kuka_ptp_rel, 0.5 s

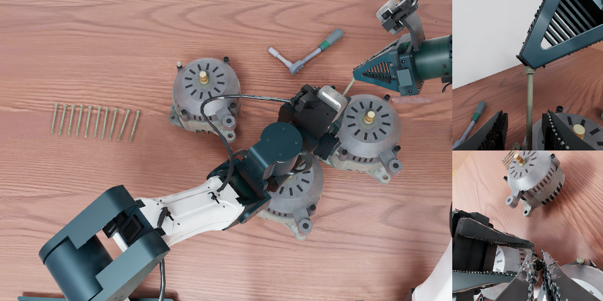R joints -5 114 108 -86 -59 -54, 384 -150 250, 8 85 -52, 76 -39 -52, 8. L joints -51 101 50 44 -10 0, 356 -115 214, 77 -62 -12, -63 -78 -4, 24. Camera -3 1 921, 35 8 -93, 5 -100 -7

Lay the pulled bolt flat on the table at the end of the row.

R: GRIP(3.6)
L: PTP_REL {A1 -0.05, A2 0.05, A3 0.06, A4 0.03, A5 -0.06, A6 -0.01}
L: GRIP(23.6)
